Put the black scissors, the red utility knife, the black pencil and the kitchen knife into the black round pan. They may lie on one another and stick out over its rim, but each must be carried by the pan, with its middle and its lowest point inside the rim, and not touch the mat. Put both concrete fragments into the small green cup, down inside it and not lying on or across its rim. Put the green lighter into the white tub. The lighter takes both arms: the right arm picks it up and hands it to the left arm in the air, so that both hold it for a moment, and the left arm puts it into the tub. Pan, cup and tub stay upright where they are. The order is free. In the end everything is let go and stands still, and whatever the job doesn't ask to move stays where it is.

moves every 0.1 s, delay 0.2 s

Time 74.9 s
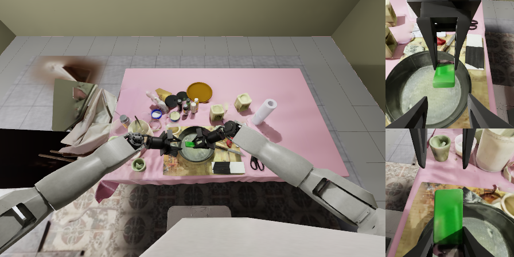C562 R502689325419557488487501599030e614631250 L488680322586550511513500401049e382610234 E500562

hold
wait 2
L509503503
L517508505
L524510507
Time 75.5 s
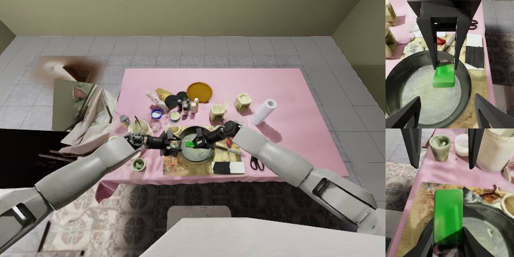C562 R502689325419557488487501599030e614631250 L488680322586550511513500401058e383611235 E500562

L525509506
L515504506
L505500504
L501498501
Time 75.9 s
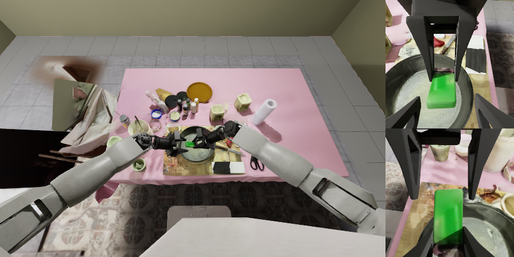C562 R502689325419557488487501599030e614631250 L496684323586549511513499401058e388615237 E500562

L497499501
L498499501
hold
hold
